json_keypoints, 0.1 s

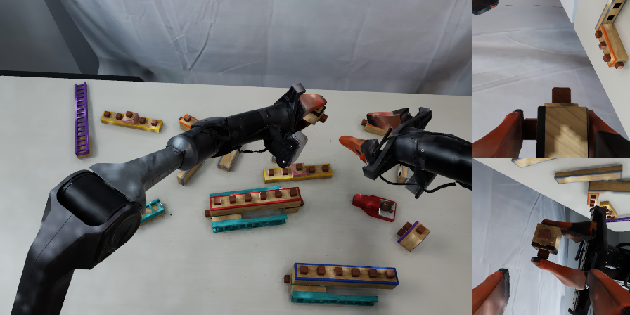R 405 -214 234, 64 62 -45, -72 68 -10, 56. L 486 -141 195, 48 -86 -17, -1 19 -98, 42. Camera -7 -9 758, 55 3 -83, 5 -100 0
{"right": {"points": [327.5, -288.6, 288.5, 432.1, -240.2, 237.8, 377.1, -188.5, 230.5]}, "left": {"points": [428.6, -38.0, 216.1, 485.5, -135.5, 164.8, 486.2, -147.4, 226.0]}}

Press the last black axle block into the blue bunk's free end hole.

{"right": {"points": [327.5, -288.4, 288.6, 432.5, -240.5, 237.9, 376.6, -187.9, 230.5]}, "left": {"points": [407.6, -55.6, 230.1, 454.0, -164.9, 210.0, 449.7, -168.4, 229.2]}}
